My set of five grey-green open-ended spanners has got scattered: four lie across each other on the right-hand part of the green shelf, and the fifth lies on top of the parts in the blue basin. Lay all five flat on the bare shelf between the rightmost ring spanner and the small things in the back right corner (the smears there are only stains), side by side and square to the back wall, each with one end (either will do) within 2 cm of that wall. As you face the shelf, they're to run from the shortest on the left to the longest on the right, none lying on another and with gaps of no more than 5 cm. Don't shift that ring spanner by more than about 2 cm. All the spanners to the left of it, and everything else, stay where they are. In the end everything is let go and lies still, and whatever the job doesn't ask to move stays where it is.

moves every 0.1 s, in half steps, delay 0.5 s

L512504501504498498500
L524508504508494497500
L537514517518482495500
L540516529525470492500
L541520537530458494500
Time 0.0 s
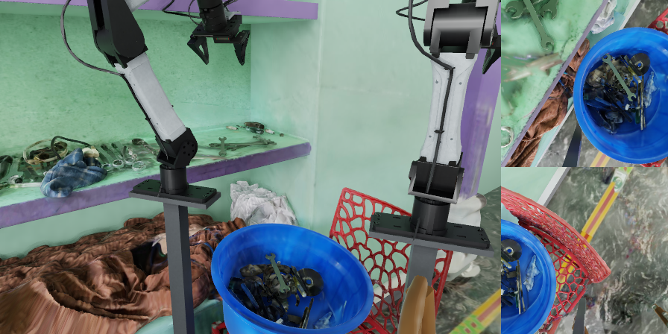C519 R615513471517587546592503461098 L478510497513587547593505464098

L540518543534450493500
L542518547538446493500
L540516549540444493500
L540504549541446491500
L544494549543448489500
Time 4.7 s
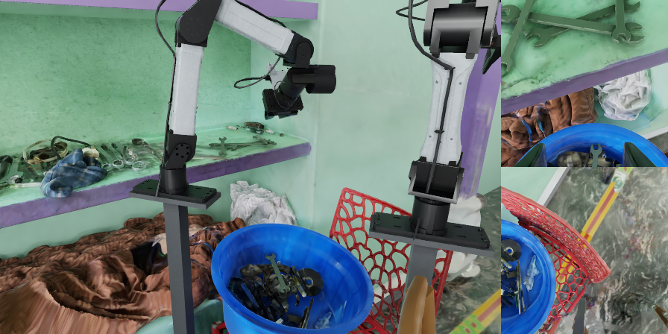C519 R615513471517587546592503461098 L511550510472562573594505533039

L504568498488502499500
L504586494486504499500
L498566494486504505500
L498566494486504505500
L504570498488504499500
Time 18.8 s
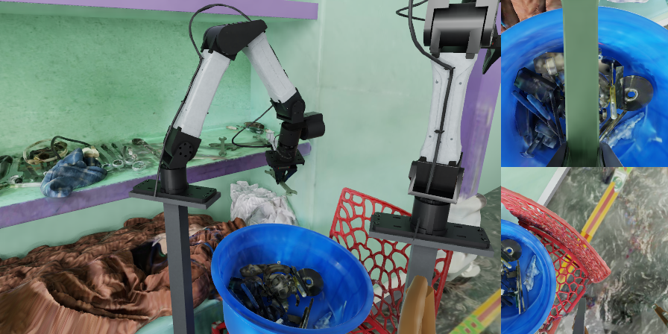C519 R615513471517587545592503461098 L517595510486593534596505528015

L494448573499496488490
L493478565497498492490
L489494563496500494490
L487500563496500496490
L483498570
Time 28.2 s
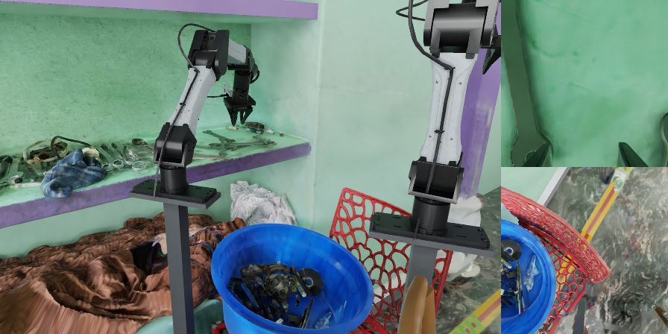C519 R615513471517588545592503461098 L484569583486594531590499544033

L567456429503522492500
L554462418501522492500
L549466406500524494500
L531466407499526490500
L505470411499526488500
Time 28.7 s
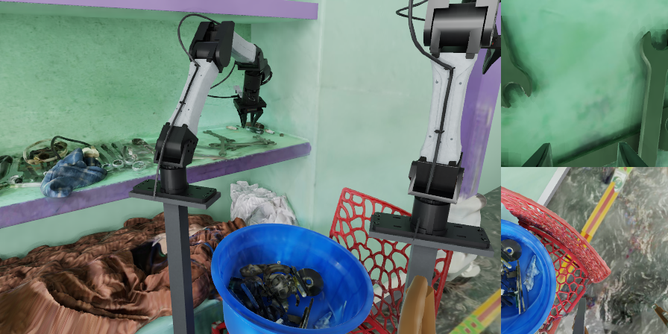C519 R615513471517588545592503461098 L494568572487594531594501535033

L492472422497524486500
L477472436497526488500
L464476447497526488500
L450480448497528492500
L475478458499526490500
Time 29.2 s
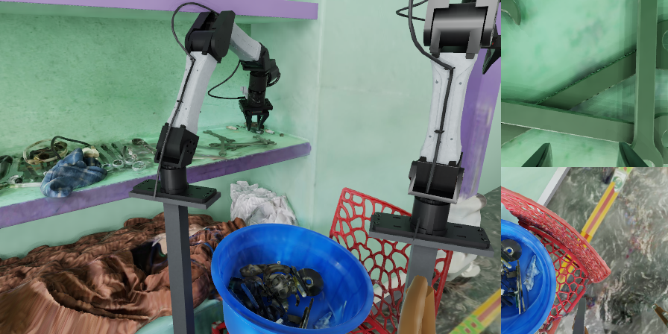C519 R615513471517588545592503461098 L497568559489594531596503526033

L477480460501528490500
L477482462501528490500
L473484460499526492500
L481490467499522492500
L496496472499518492500
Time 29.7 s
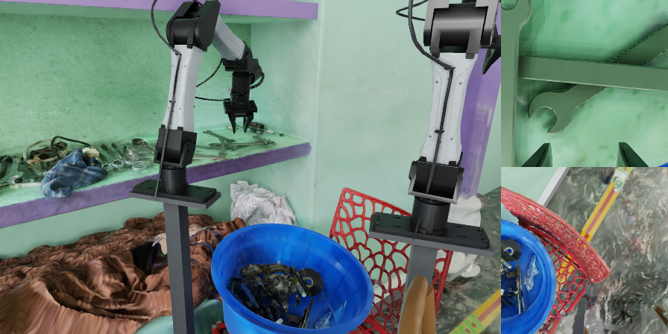C519 R615513471517588545592503461098 L484568549491595530598504518033

L502500476499516490500
L510494479499514490500
L517492483501512490500
L523492486501510490500
L523496486499508492500
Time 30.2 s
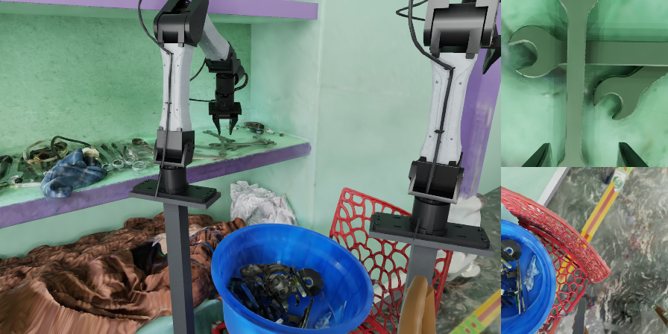C519 R615513471517588545592503461098 L473569545491595530599506511033

L521498488499506492500
L519502488499506492500
L517508487498506494500
L517506485498506494500
L519502486498506494500
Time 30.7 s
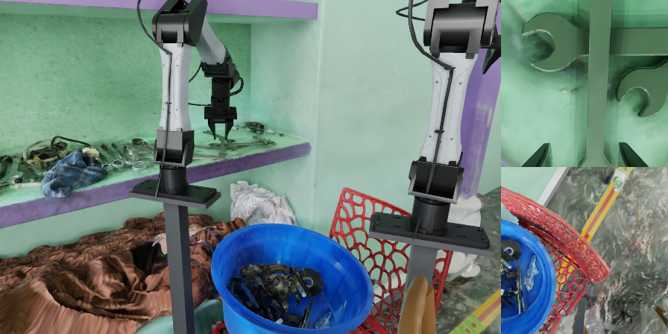C519 R615513471517588545592503461098 L470572543491595529599507509033

L519502486496506494500
L521500486497506492500
L521500486497506492500
L521500486495506492500
L521500486495506492500
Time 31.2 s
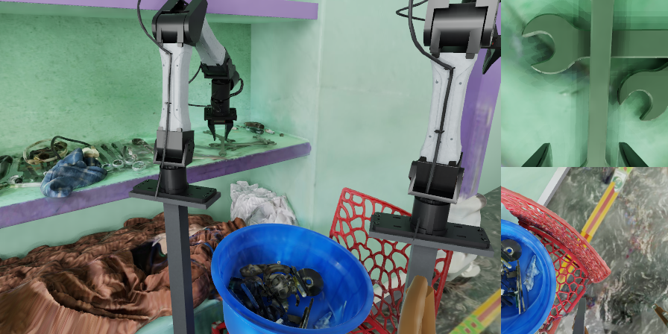C519 R615513471517588545592503461098 L470573544490595530599507509033

L521498486497506492500
L521498486497506492500
L521498486497506492500
L521500486497506492500
L521500486497506492500
L521498488497506492500
L521496490497506492500
L521496490497506492500
L533510491495512486500
L548522494494516480500
L546534494492518481500
L537542487491516485500
L525536486493512491500
L515528489496508494500
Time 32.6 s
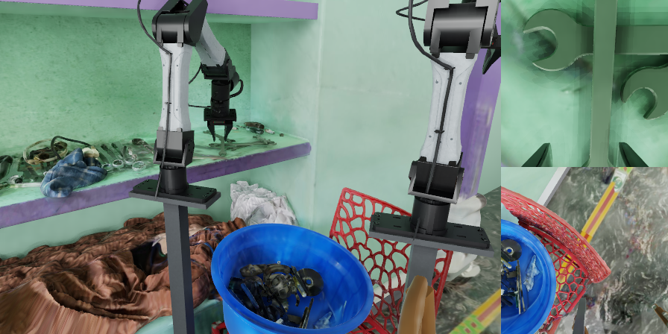C519 R615513471517588545592503461098 L470573543490595529599508509033

L511520489496506496500
L509516489498504498500
L511512489498504496467
L513508489496504496467
L513504491496504496489
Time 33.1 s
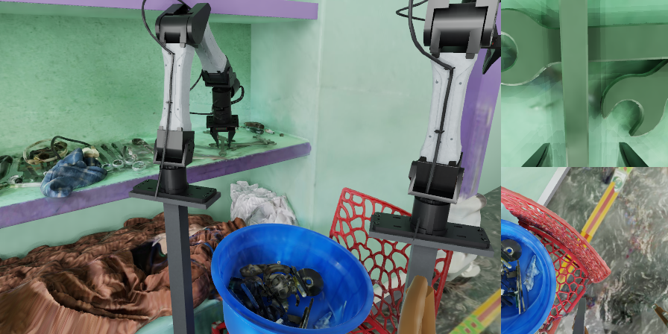C519 R615513471517588545592503461098 L472580544496596529600503505033

L515504491496504496489
L515502491498504496489
L518460503504504494490
L521418514511506491490
L523390516513506491490
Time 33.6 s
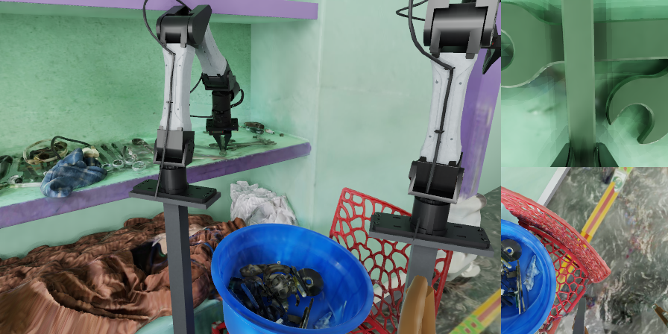C519 R615513471517588545592503461098 L472582544495596529600503505012

L524368520517504489490
L524370524519504488490
L524386522519504488490
L521434512511504491490
L521466506507504491490
L518484503504504494490
L518490501504504494490
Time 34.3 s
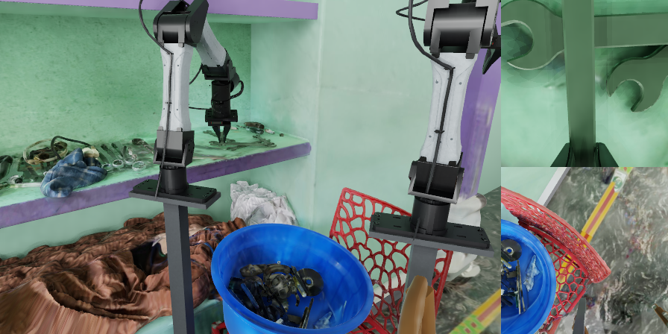C519 R615513471517588545592503461098 L472572543494596527600504505012

L518496499502506494490
L516502497500506494490
L515510493498504494490
L515514491496504496490
L515516491496504496490
L515508493498504494490
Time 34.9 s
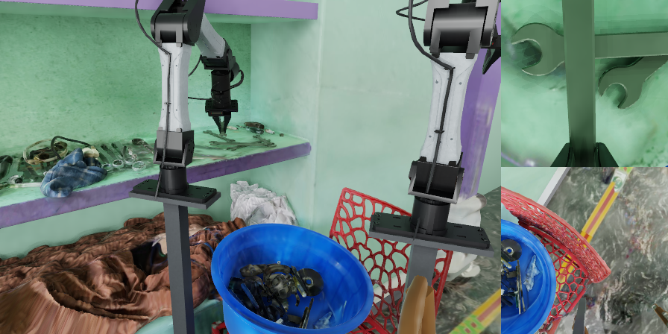C519 R615513471517588545592503461098 L472567544495595529600503505012

L515502493498504494490
L516498495500506494490
L516496495500504494490
L516496495500504494490
L516496495500504494490
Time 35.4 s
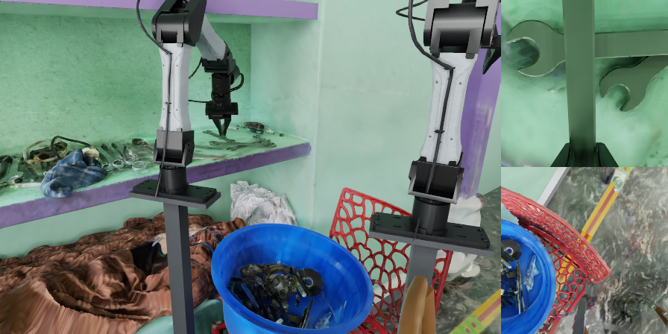C519 R615513471517588545592503461098 L472569544495596528600504505012

L516496495500504494490
L516496495500504494490
L516496495500504494490
L516496495500504494490
L514496495500504496490
L512496497
L508496497
L506496498
L506496498
L506496498
L506494500
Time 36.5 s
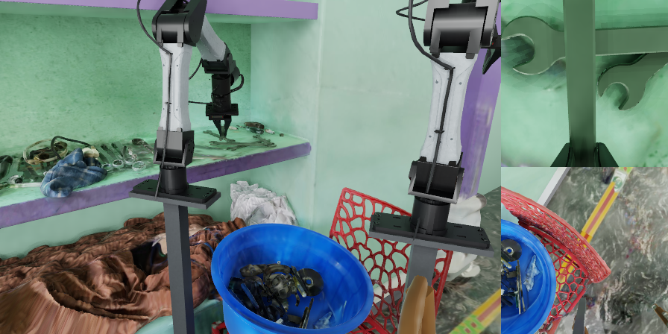C519 R615513471517588545592503461098 L472570544496596527600503505012

L506494500
L506494500
L506494500
L506494500
L506494500
L531484510
L556474520502500498490
L556472526
L562478543506490498490
L562488545502482500490
L570492551500478502490
L563492561500474504490
L554488576502472504490
L542488577504472504490
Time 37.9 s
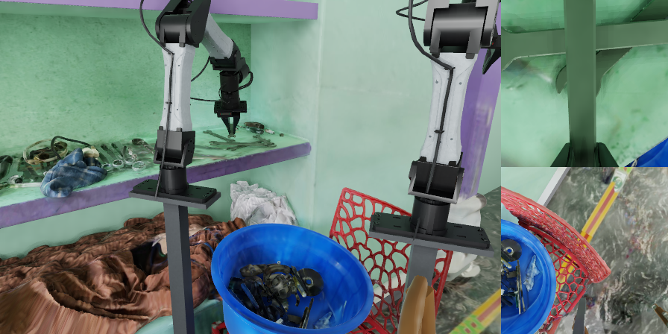C519 R615513471517588545592503461098 L481567544498596527600501502012

L511492583504474504490
L483492588504474504490
L469494585504478504490
L442498581502476504490
L424500576500476504490
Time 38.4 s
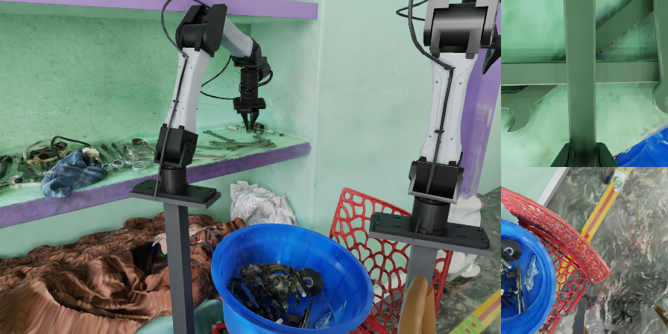C519 R615513471517588545592503461098 L495566553495597523599503511012

L418500575500478504490
L438502557500484504490
L438504547500486502490
L429504542498486502490
L415504547498484502490
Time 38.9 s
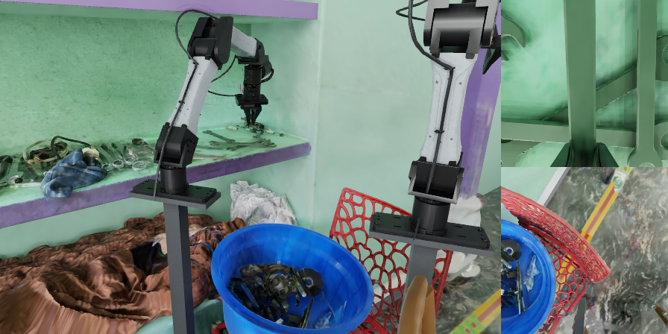C519 R615513471517588545592503461098 L494565566492597521597503523012

L429506540500486502490
L424506526500486502490
L421502514498486502490
L418502508498486502490
L406500501500484502490
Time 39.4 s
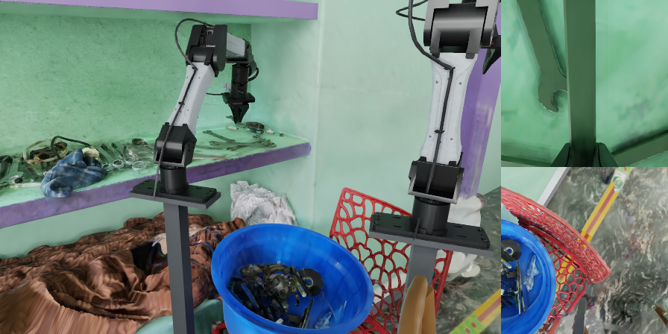C519 R615513471517588545592503461098 L481565575489598518594504534012

L401498490500482502490
L407488485502484504490
L409472485504484504490
L408468483506484504490
L404476479506484504490
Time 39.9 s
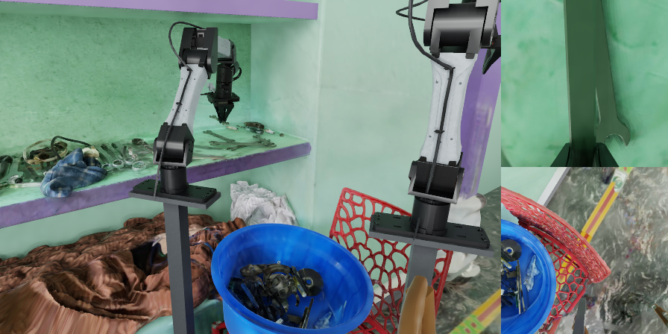C519 R615513471517588545592503461098 L467566579487598516590504543012

L424482484504488504490
L433504485502494502490
L443518488502498502490
L445524484500500500490
L453524488498498502490
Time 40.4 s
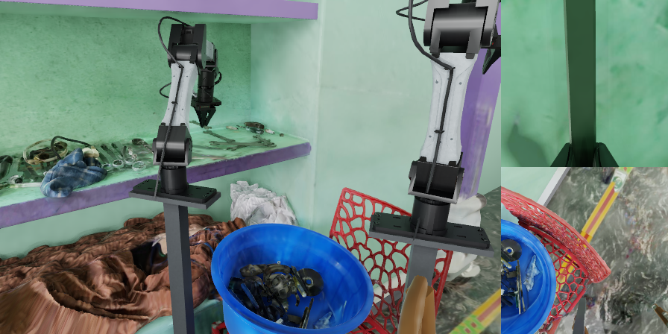C519 R615513471517588545592503461098 L451569575485598512584506553012

L465516495
L476514500500500504490
L480516498
L478518498496498504490
L478522496496498504490
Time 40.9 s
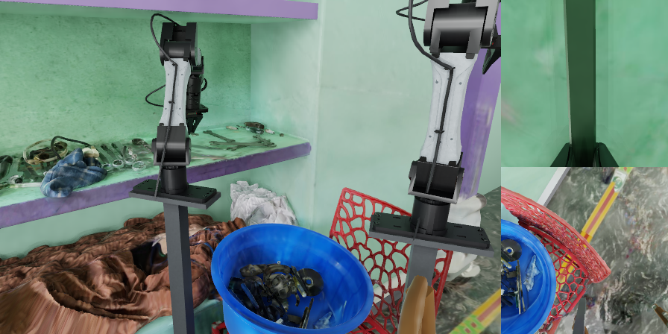C519 R615513471517588545592503461098 L440575571485598510582507557012

L476522496496498504490
L473528494494496506490
L473530494494494506490
L471534494494494506490
L471532492492494507490
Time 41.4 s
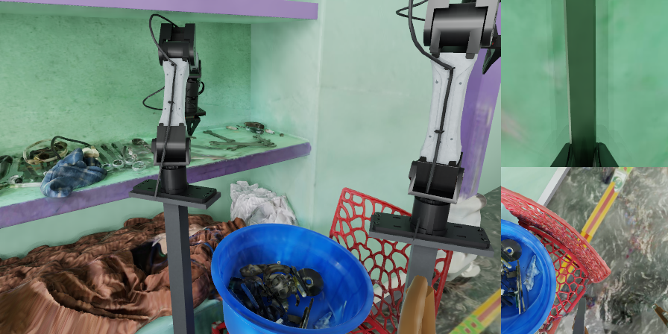C519 R615513471517588545592503461098 L439578572485598510582507556012

L473530490492494507490
L473524492494494506490
L475522492494494506490
L475520492494496504490
L475520494494496504490
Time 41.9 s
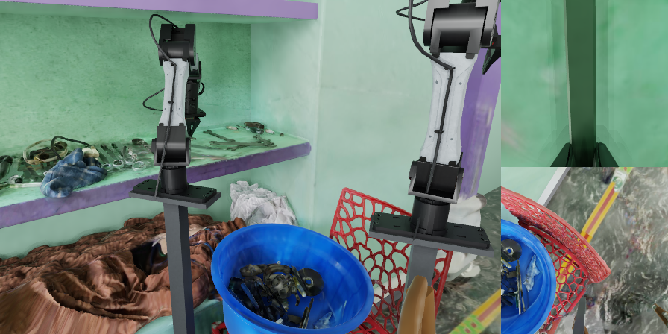C519 R615513471517588545592503461098 L438579572484598511582507556012

L475520494494496504490
L475520494494494504490
L475520494494494504490
L475520494494494504490
L475520494494496504490
L475520494494496504490
L479516494496496504490
L486510495496496504490
L486510497
L486510497
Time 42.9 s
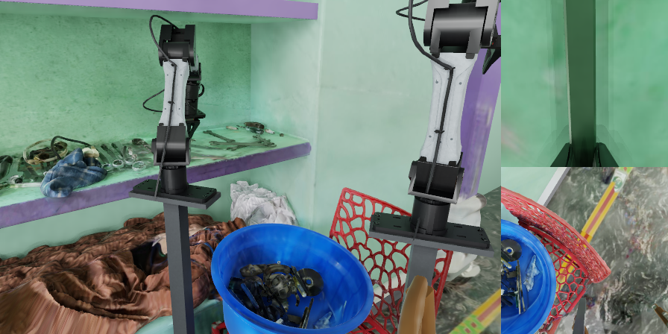C519 R615513471517588545592503461098 L438580572484598511582508557012

L488510497
L488510497
L488510497
L488510497
L488510497
L488508497
L490502499
L494498500
L496498500
hold
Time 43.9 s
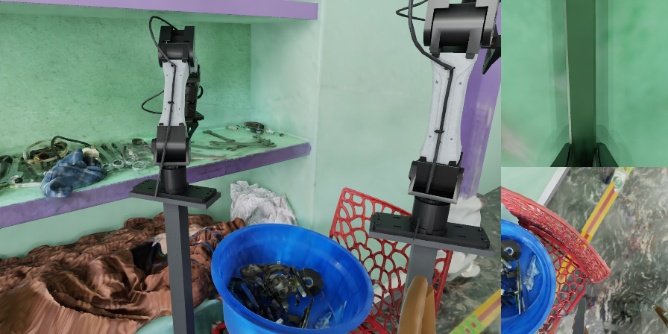C519 R615513471517588545592503461098 L436582571483598509581509557012

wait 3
L498498500502500500523
L498498502502500500523
L498498500500500500517
hold
hold
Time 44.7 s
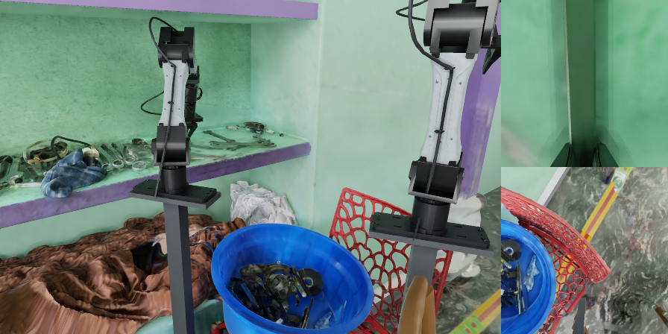C519 R615513471517588545592503461098 L435582571481598508581511558012

hold
L501450510508500499500
L502404520516500501500
L524394530516508499500
L547396532514514497500
L571416537512516495500
L595442541511520491500
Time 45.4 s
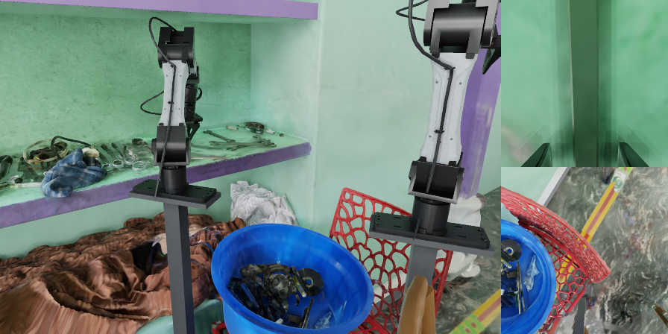C519 R615513471517588545592503461098 L435582571481598507581511558034

L610466541507520489500
L582494526501514490500
L579504510499512490500
L584496499501512490500
L600484498503516490500
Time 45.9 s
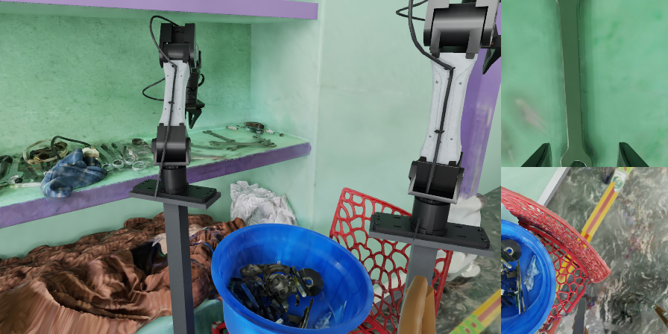C519 R615513471517588545592503461098 L439568574481598510583510556034

L590482497503514492500
L592478493505514492500
L591474487507514491500
L599470478507516491500
L584470477507514491500
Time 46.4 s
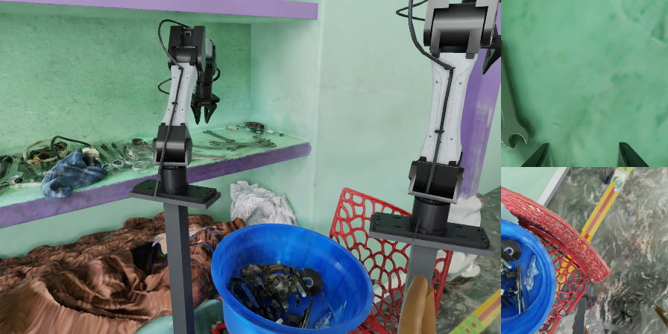C519 R615513471517588545592503461098 L452566577485598512587508548034

L584466477507514491500
L586466475507514491500
L598470472505516492500
L586472473505514492500
L586476477503514492500
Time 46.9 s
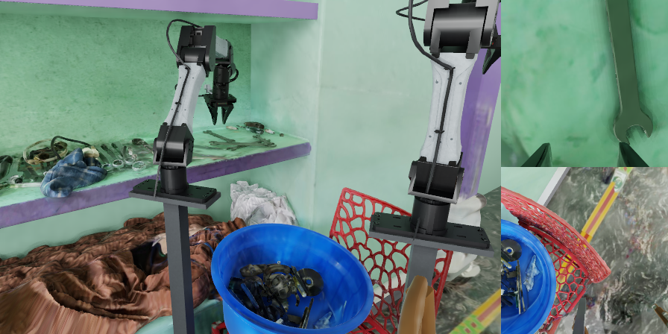C519 R615513471517588545592503461098 L468566575488598513592506540034

L589480479501512492500
L599484480501514492500
L585490487503512492500
L583502487500512494500
L579504490500512496500
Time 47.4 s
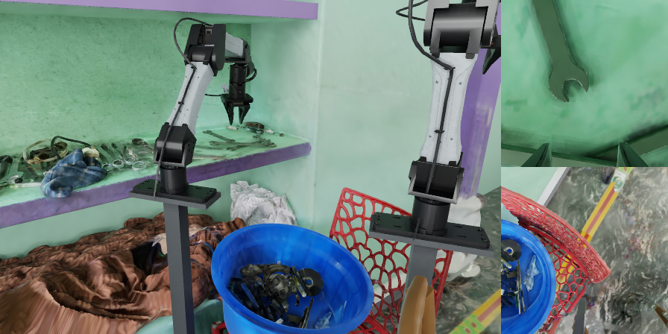C519 R615513471517588545592503461098 L483566572490598515595505531034

L582500492502512496500
L567498491502510498500
L554506494
L542514501502502502500
L534518499
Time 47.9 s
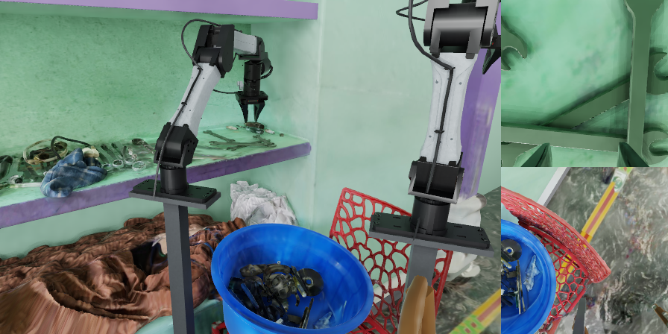C519 R615513471517588545592503461098 L496563569493598517597503525034

L526520498500500502500
L516516497
L510514499500500502500
L506518500
L502522498498500502500
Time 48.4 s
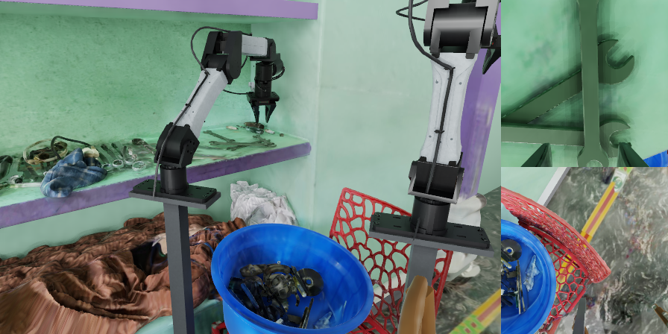C519 R615513471517588545592503461098 L505564569494598518598503521034

L500528498496500502500
L502528494494500502500
L504524494
L504522494
L504518494
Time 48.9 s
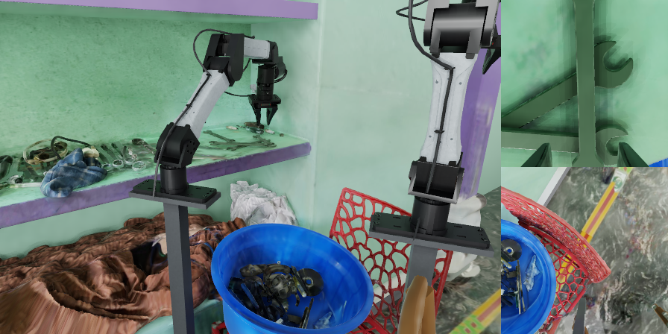C519 R615513471517588545592503461098 L506566569492598518597504522034

L504516494
L504516494
L504516494
L504516494
L504516494
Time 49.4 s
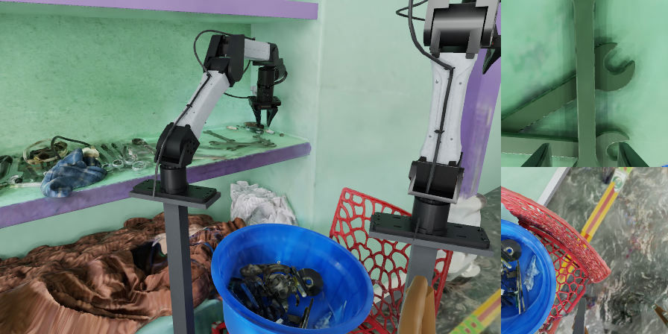C519 R615513471517588545592503461098 L506568569492598517597504522034

L504514496
L506512496
L506508498
L504504498
L504502498
L504502498
L506502498
L506502498
L504502498
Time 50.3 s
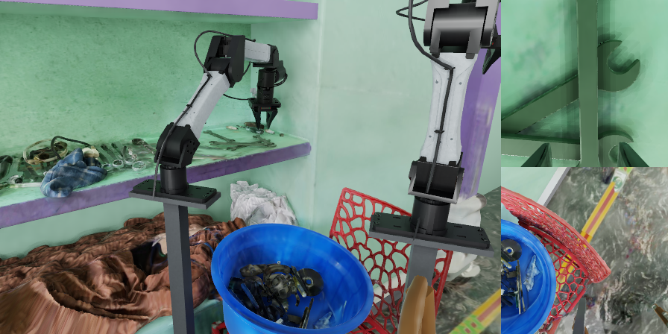C519 R615513471517588545592503461098 L506569569491598516597505522034

L504502498
L504502498
L504502498
L506502498
L514504497504502498500
L522504496508504495500
L515528491504502498500
L513536491502502500500
L509526493
L506520498502500500500
L502512496
L502508500
L502506498500500500466
L502506498500500500466
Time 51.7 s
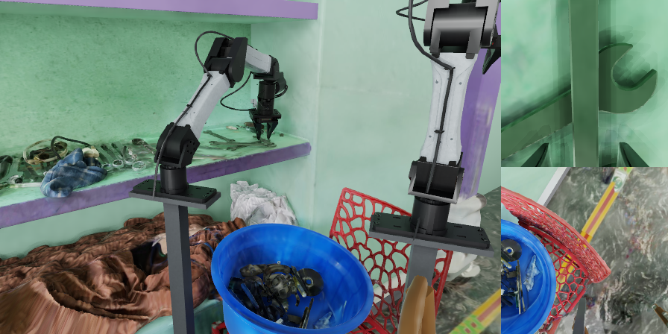C519 R615513471517588545592503461098 L506580569491598516597505523034

L504506496498500500488
L504506496498502500488
L504506496500502500488
L508468501504502498490
L511432509508502495490
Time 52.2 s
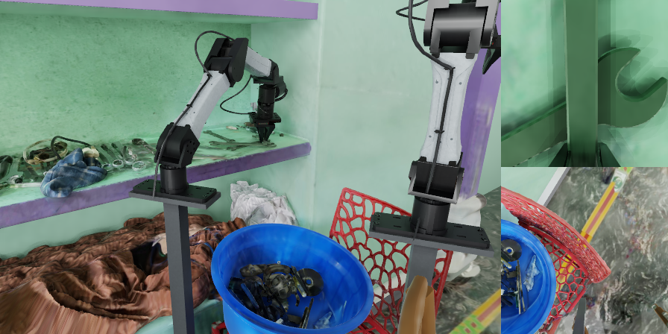C519 R615513471517588545592503461098 L506582569491598517597505523013

L511412509506500496490
L515396515509500493490
L517406517511502493490
L513426511508502493490
L509462507506502496490
L511486507
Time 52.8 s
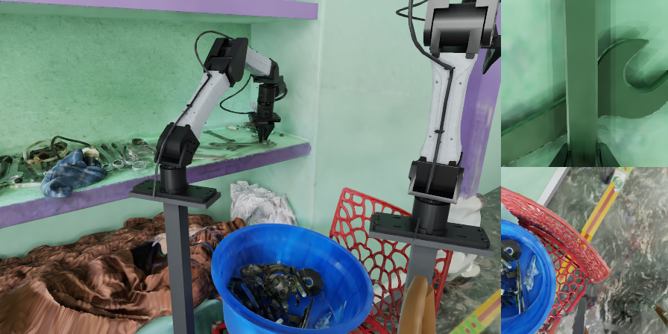C519 R615513471517588545592503461098 L505580568489598514597507523013

L508500501502502498490
L506504496
L506506496498502500490
L504508496
L504504498
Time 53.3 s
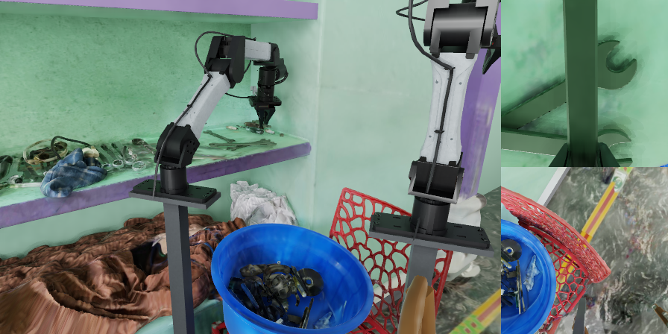C519 R615513471517588545592503461098 L506567569491598517597505524013

L506502498
L506494498
L506490500
L506490500
L506488502
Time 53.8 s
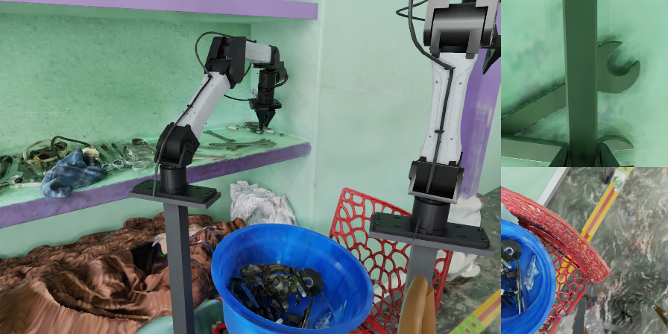C519 R615513471517588545592503461098 L506570569490598516597506524013

L508486501
L508486501
L508486501
L506486502
L506486502
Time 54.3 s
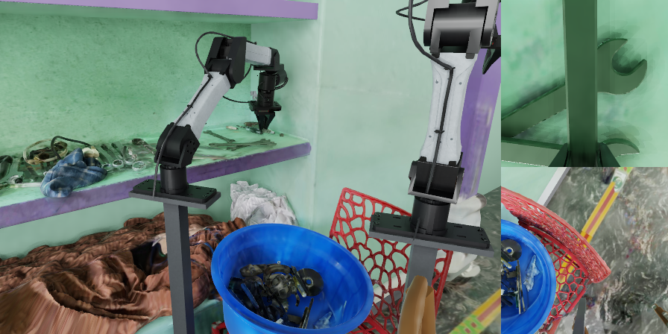C519 R615513471517588545592503461098 L506572569490598515597507523013

L508486501
L508486501
L508486501
L489460507508500495490
L469434510513498493490
L443432517515492493490
L422422526517488493490
L412418533520486494490
L415432539518486497490
L421446542514488499490
L425454546514490499490
L426458548514490501490
L424464550512488501490
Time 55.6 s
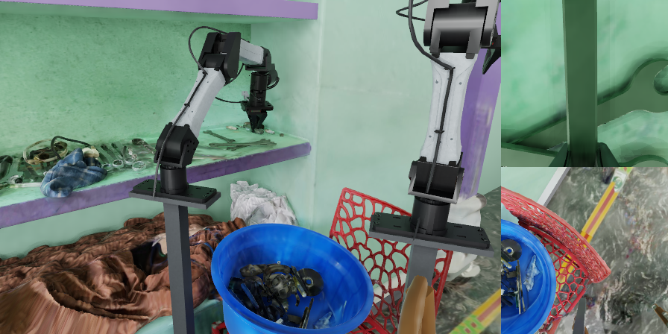C519 R615513471517588545592503461098 L497571570489598515595506530013

L424472550510488501490
L419480541508488503490
L416480531508488503490
L424472526510490503490
L423472512512490503490
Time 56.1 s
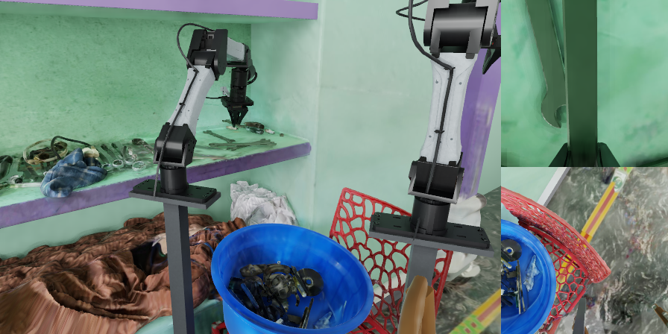C519 R615513471517588545592503461098 L480568577487598517591505541013

L420474500514490503490
L423472484512490503490
L430468481514494499490
L441470485516498497490
L453478484512502495490
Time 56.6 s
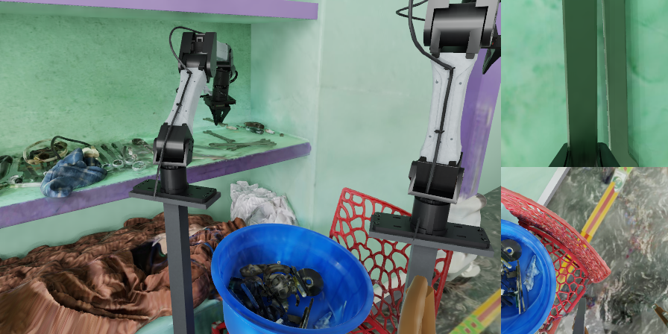C519 R615513471517588545592503461098 L464569583484597518586505552013

L471490490506504498490
L488494499506504498490
L498490506508506499490
L500492506506504500490
L498492504
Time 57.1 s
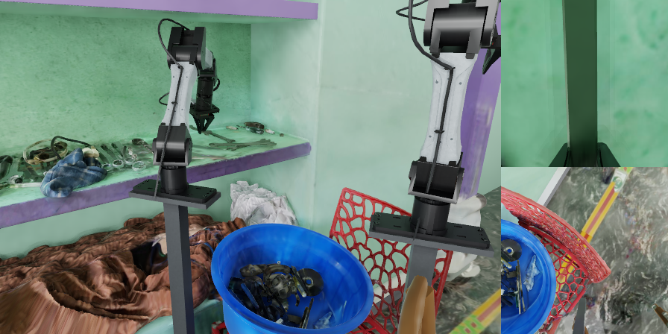C519 R615513471517588545592503461098 L449577579482597517581504559013

L496492506504504500490
L496496504
L494498504502502502490
L492504505
L490508505502500502490
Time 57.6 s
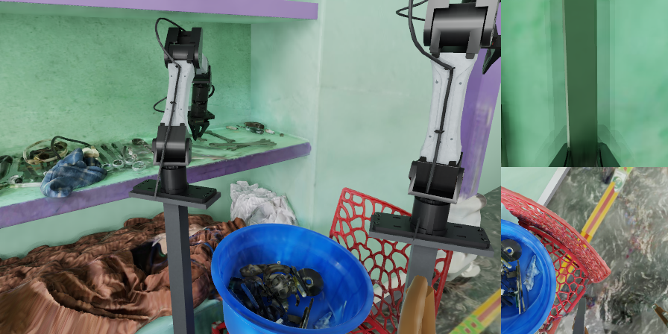C519 R615513471517588545592503461098 L446581577482597516581505559013

L490508503
L490502501
L490502501
L490502501
L490502501
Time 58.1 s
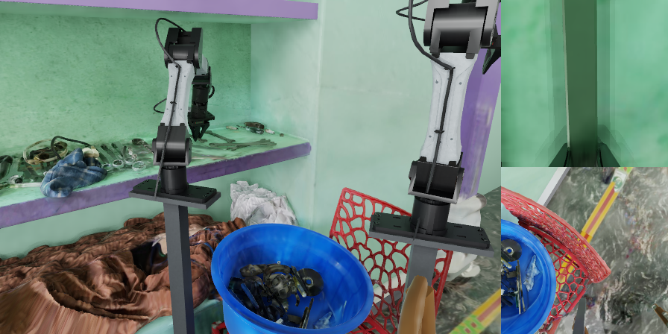C519 R615513471517588545592503461098 L446582577482597517581504559013

L490502501
L490502501
L490502501
L490502501
L492502501
L492502501
L492502501
L492502501
L492502501
L492502499500500502522
L492502499500500502522
L492502497498500502516
L493502492
L494502494
L498502494
L500454504504502500500
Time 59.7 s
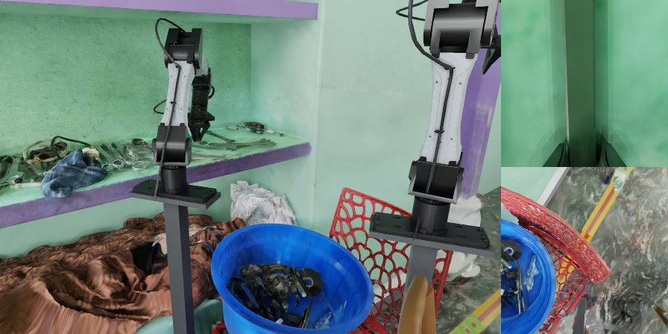C519 R615513471517588545592503461098 L445583578482597519581504559025

L501408514512502499500
L510388519514508497500
L518372529517514493500
L526394530515526489500
L532422530511538487500
